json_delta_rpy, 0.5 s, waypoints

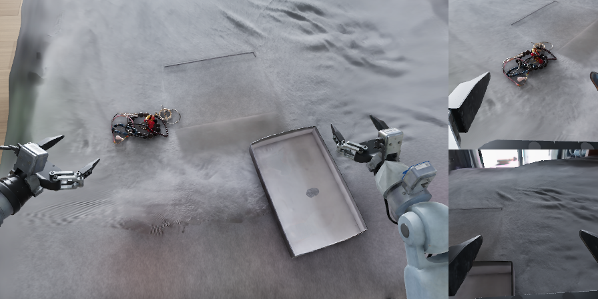R 542 -340 156, 93 24 -27, 25 -97 0, 101. L 468 281 169, 75 -49 -44, -55 -84 -1, 101. Camera 150 -2 850, 41 -4 -91, -2 -100 4

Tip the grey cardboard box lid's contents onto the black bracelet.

{"done": true}
